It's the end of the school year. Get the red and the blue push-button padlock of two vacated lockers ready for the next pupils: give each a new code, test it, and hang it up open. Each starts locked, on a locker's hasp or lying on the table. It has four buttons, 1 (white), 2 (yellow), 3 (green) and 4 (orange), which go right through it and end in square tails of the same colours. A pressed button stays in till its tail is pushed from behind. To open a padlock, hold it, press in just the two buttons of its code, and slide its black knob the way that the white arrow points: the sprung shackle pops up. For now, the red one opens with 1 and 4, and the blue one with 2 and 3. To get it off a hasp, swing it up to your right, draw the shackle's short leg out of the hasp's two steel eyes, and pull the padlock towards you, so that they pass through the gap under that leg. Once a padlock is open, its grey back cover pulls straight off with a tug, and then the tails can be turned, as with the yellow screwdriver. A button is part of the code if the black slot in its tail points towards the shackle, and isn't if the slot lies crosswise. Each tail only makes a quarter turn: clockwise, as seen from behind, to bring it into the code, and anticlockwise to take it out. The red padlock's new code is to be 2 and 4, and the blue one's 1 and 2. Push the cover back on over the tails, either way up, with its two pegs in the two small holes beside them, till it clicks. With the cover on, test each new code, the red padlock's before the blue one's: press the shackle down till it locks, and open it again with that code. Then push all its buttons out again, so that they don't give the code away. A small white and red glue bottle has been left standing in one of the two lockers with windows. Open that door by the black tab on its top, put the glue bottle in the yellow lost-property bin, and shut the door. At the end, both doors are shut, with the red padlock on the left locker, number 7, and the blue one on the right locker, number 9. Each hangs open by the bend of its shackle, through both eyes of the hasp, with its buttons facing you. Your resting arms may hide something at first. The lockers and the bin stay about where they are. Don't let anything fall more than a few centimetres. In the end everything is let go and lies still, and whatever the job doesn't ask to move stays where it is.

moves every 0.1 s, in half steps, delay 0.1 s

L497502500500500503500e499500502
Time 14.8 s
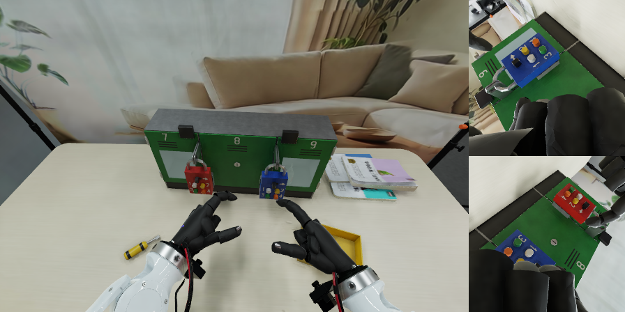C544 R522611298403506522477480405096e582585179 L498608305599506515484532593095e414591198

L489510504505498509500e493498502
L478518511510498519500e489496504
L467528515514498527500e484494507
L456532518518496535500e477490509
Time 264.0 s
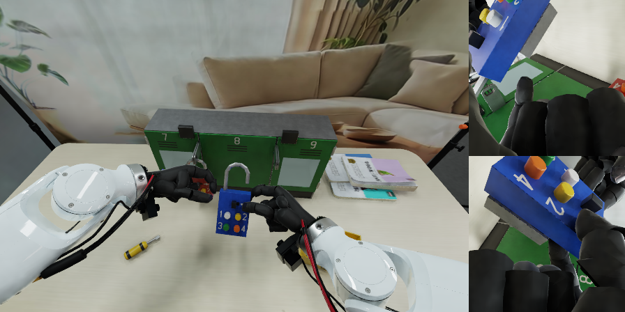C544 R504597311404481522494438421022e610554235 L483594313593525473507562579045e392573229

R512490505507490472490 L481500495
R513492503507490469490 L485500493
R516490506508488468490 L486500491
R513490506508488468490 L488500493
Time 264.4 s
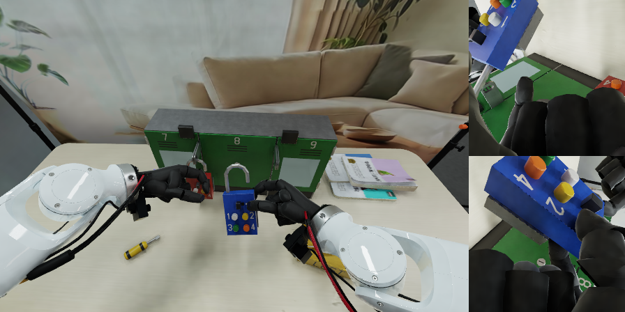C544 R507596311401501514488444418022e612550235 L479593313593525473506562578045e390571227

R516490508510490466490 L488500493
R515490504508488468490 L488500490
R516490506508488468490 L486500491
R518490507510488466490 L486500491
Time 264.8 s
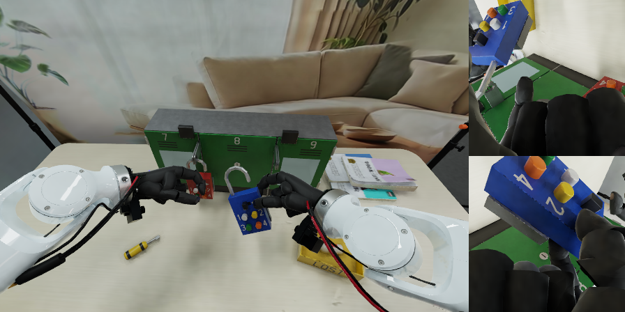C544 R510596313403525507482453414022e614545236 L477593311593525473506562578045e389570226

R519490505508490468490 L486502491
R521490507508490468490 L488502493
R521490507508488468490 L488500493
R519490508508488468490 L488500493
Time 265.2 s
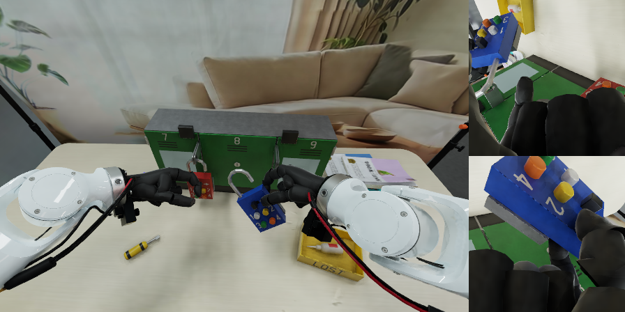C544 R515595314412548501478463410022e614541237 L475592310593525473507562578045e387569224

R521490509507490467490 L486500491
R519490508507490467490 L486500491
R518488507508488468490 L487500494
R521490507508488468490 L487500494
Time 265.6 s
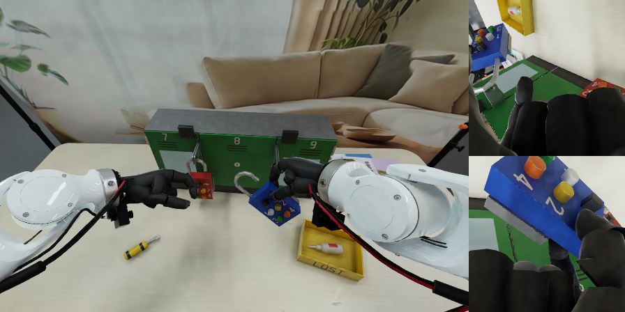C544 R520594316427568498477473406021e613536240 L473592308593525473507562578045e385567222

R522490508510488466490 L488500493
R522490508510488466490 L488500493
R521488507507488467490 L486500491
R522488508507488467490 L485500493
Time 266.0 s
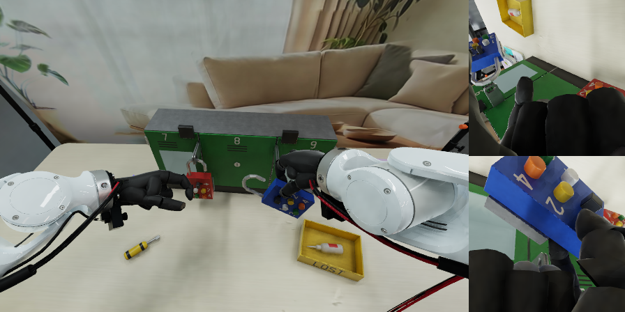C544 R526592317446584497480484403021e612532243 L470591307593525472507562578045e384566220

R522486511508488468490 L488500493
R524488509508488468490 L488500493
R519490515507490469490 L488500493
R515494520505492475490 L489500494
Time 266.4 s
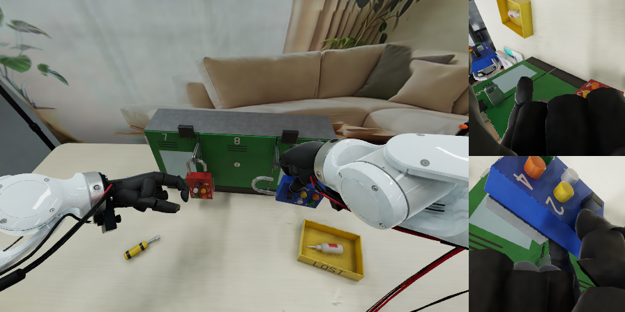C544 R531590320468595499486494401021e611527246 L468591305593525472507562578045e382565218

R509496515504494485490 L493500496
R501500514502498494490 L496502499
R496504515
R497504516500500497490
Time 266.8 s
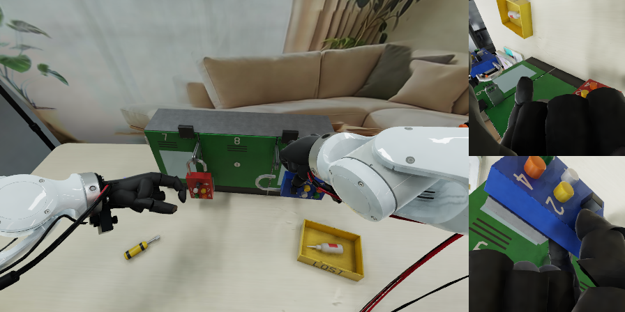C544 R532589323477597500488497401021e609524249 L467591305593525473507562578045e382564218

R499504514501500496490 L497502497
R497502516 L497502497
R497502516501498498490
R498502512
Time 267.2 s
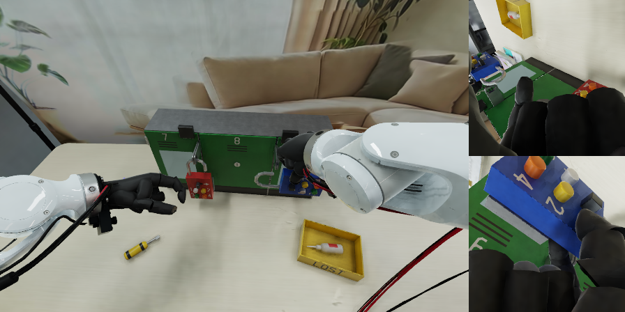C544 R532590326479598500489498401021e607524251 L467591305593525473506562578045e381564217

R498502506
hold
hold
hold
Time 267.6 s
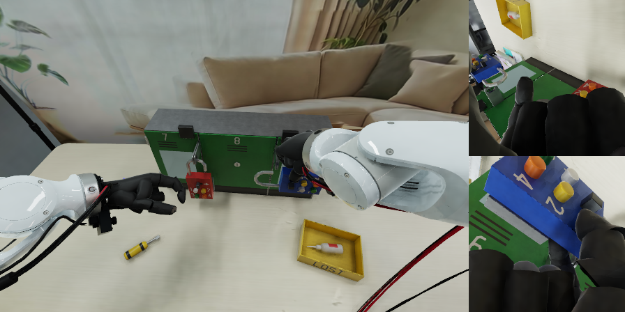C544 R532591327479598500489498401021e606525252 L467591304593525473506562578045e381563217

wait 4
R503498521
R507498539
R508498543
R504500527
R502502520
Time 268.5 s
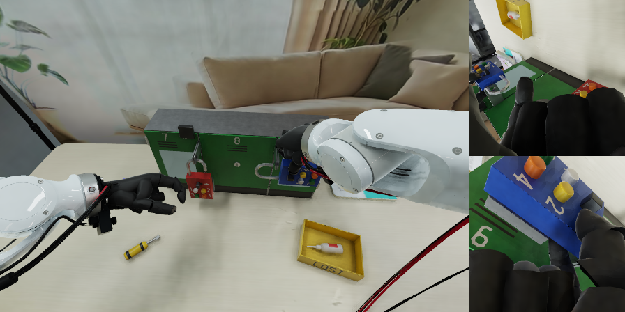C544 R533590333479598501489498401021e605525254 L467591304593525473506562578045e381563217

R500506518
R503504513
R506506502
R507508498
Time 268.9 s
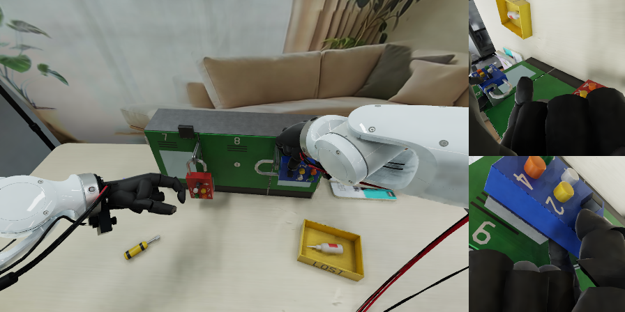C544 R533591336479598501489498401021e604525255 L467591304593525473506562578045e381563217

R513508497
R515506497
R513504497
R511502496
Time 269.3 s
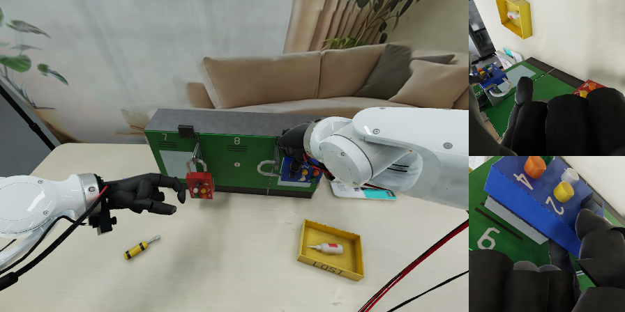C544 R535592337479598501489498401021e605526254 L467591304593525473506562578045e381563217

R514502496
R511502496
R504502498
hold
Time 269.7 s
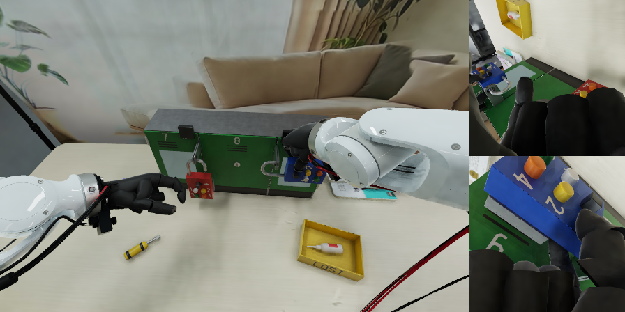C544 R537592336479598501489498401021e606526253 L467591304593525473506562578045e381563217

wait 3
R513502497
R523500498
R521508497503500515490
R510516498503502531490
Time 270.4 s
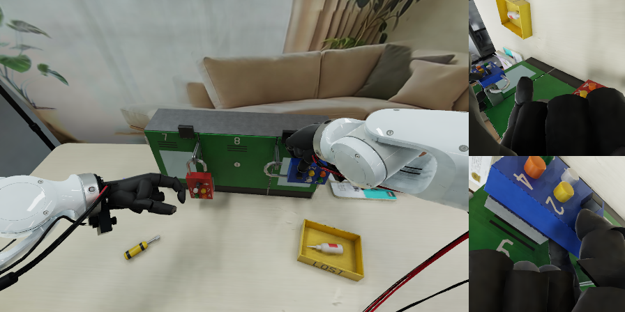C544 R539592336477597501490499401021e608526250 L467591304593525473506562578045e381563217

R511526493501504537490
R510522498502504535490
R513524497502506535490
R510524498502506535490
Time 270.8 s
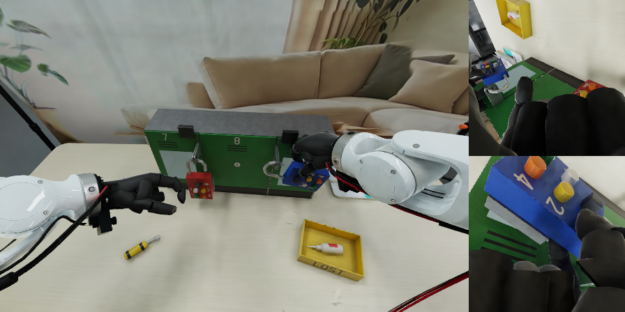C544 R540596335453588504489498401021e613531243 L467591304593525473506562578045e381563217

R507526498502504535490
R504526498502504535490
R504526498502506535490
R504526498502506535490
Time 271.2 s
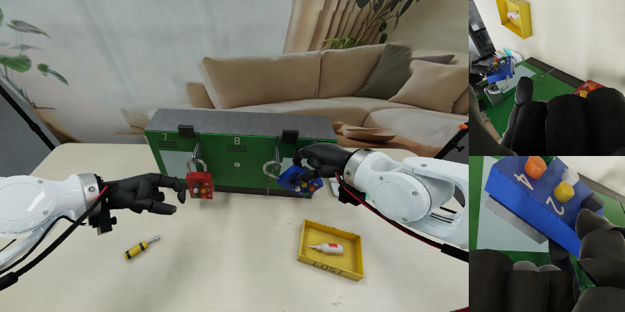C544 R540600335431572507487497401021e614536238 L467591304593525473506562578045e381563217

R501526498500504534490
R500526497500504534490
R494526498502506535490
R494526498502506535490
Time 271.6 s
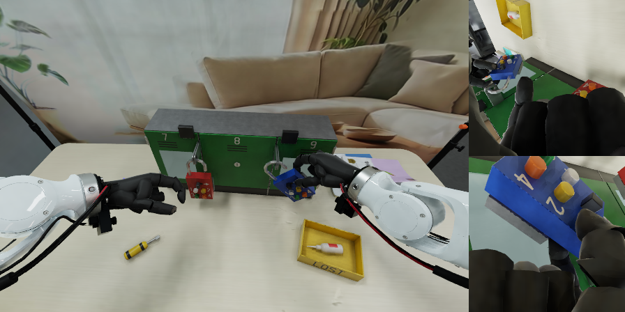C544 R539604335415551510485496401021e614541237 L467591304593525473506562578045e381563217

R491526498502504535490
R491526498502504535490
R488526498502506535490
R487524500502506535490
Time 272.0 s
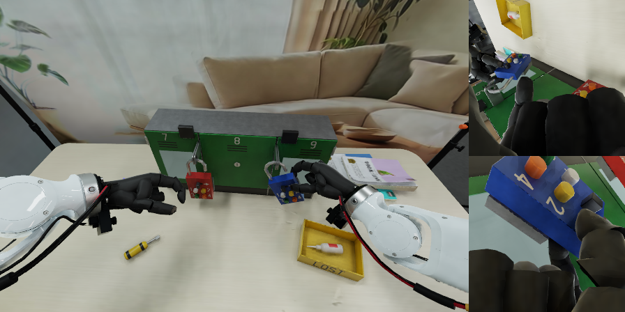C544 R537608334405526514484494402021e611548239 L467591304593525473506562578045e381563217

R484522497502504535490
R486522499500504534490
R492516501499504520490
R492514501500504516490
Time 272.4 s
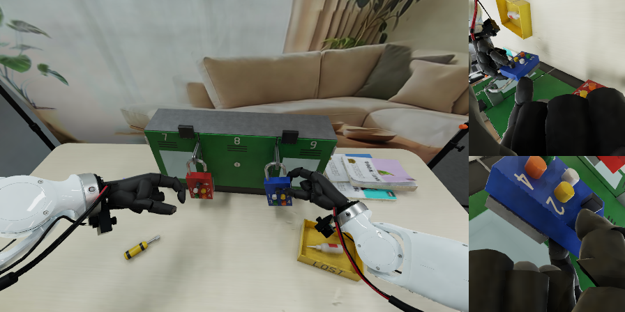C544 R534612334401503517483491402021e606557241 L467591304593525473506562578045e381563217

R492508501502504523490
R487512497501504524490
R494510501500504513490
R497508500499502504514
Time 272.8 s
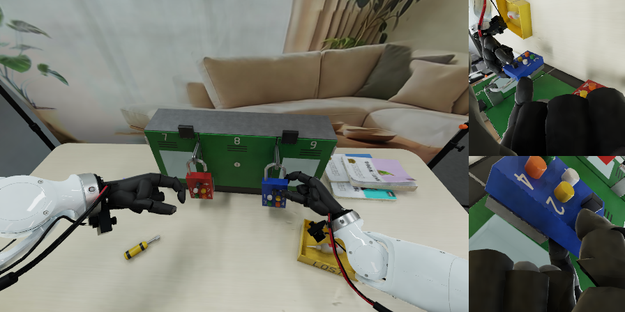C544 R532614334403489520482490402021e602562242 L467591304593525473506562578045e381563217

R499508502500500500507
R497510500500500500527
R498510499500500500524
R501508498500500500511
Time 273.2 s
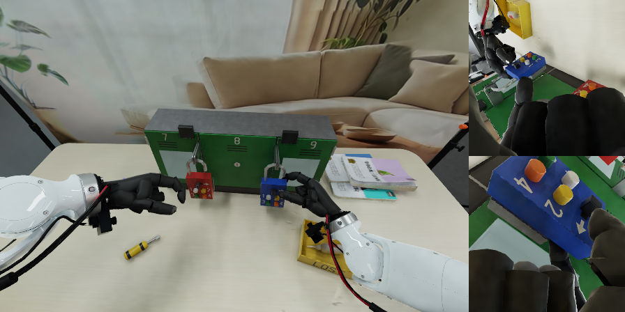C544 R531615334403488520481489402039e600563242 L467591304593525473506562578045e381563217

R500504500
hold
hold
hold
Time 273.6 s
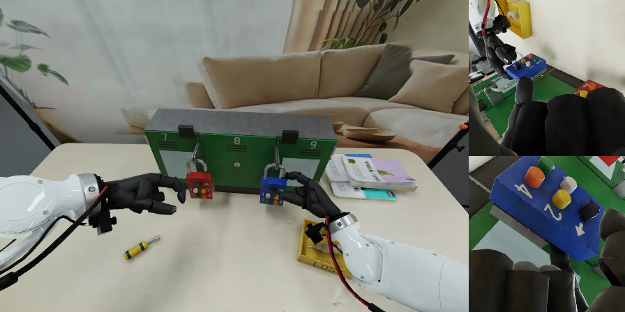C544 R531616334403488520481490402045e600564243 L467591304593525473506562578045e381563217

hold
R521498494498498493500
R540496489497498485500
R555486481497500482500
